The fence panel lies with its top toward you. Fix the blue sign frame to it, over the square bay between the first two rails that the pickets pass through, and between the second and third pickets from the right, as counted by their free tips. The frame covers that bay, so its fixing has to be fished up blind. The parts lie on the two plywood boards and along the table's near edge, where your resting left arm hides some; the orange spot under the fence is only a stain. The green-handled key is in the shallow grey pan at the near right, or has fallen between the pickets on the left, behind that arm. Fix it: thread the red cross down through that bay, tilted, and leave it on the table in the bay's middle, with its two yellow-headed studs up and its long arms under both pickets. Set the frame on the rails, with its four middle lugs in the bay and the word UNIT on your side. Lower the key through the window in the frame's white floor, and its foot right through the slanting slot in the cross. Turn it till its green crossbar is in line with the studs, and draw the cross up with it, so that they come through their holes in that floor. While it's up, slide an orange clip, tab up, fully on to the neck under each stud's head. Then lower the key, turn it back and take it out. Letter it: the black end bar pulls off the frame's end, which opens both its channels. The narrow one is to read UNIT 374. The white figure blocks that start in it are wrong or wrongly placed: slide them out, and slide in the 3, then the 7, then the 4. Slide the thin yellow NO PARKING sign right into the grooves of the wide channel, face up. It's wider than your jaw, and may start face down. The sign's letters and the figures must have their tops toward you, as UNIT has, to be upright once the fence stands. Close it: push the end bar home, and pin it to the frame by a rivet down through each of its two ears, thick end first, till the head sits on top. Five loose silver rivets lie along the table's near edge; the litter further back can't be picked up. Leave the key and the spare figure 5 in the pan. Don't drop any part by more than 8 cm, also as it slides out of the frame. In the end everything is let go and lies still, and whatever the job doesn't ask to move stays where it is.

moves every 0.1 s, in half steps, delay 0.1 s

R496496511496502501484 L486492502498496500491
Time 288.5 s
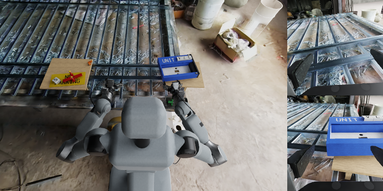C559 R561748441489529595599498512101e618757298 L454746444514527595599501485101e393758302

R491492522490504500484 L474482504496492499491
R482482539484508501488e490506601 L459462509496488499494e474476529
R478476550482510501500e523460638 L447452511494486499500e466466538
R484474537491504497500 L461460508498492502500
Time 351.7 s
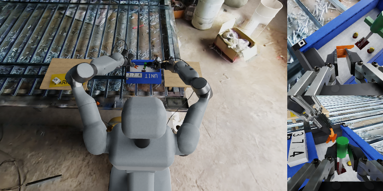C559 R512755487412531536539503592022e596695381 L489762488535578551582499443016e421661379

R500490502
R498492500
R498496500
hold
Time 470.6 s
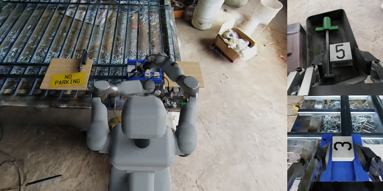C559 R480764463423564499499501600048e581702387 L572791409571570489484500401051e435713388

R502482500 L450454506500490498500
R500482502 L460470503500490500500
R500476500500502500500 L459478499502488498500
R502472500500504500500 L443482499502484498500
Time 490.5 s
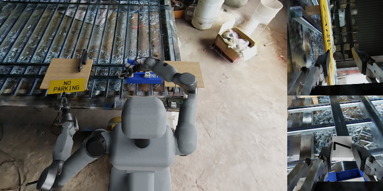C559 R461764463425564514517499599038e576692388 L355768418470500596501400500041e390738261

L500524498
L500520500
L500518500
Re502514500 L500516500
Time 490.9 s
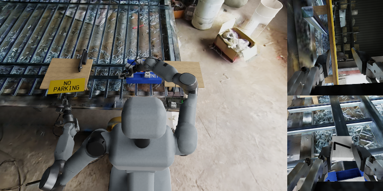C559 R461764463425564514517499599038e577692388 L354772418470500595500400500041e391740262

Re502514500 L502518498
L502518498
L500512500
L500504500
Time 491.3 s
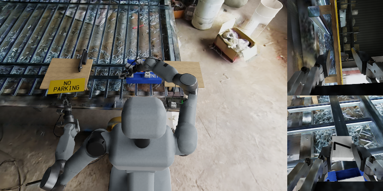C559 R461764463425565514517499598038e577694388 L354775417470500595500400500041e392741263

hold
hold
R504500501498498500490 L494500525500502498485
R508500501 L486498551502502498485
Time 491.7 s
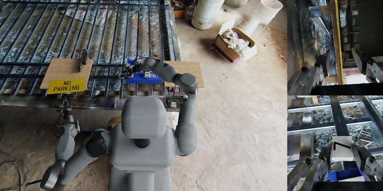C559 R461764463425565513517500599038e577694388 L354775418470500596500400500039e392742263

R507500505 L488494540502500500489
R507502503500498502490 L492500528
R511502502 L490504528
R515502506 L487500535
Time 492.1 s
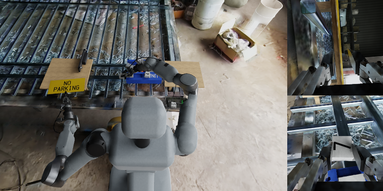C559 R462764463424564511515501599038e577694388 L352775426471500596500400499026e390744269

R513500504 L489500532
R506500501 L493500519e503514518
R504500501 L497502509500500500474e505510505
R508500501e508510499 L498502500500500500474
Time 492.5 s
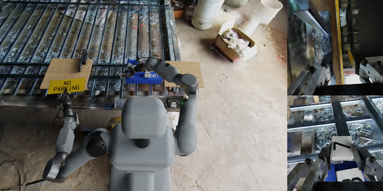C559 R464764463424564511516501599038e579695387 L351774431471500596500400499016e389746274

R509500505e506512499 L500502500500500500484
R503500506
R501500508
R501500508
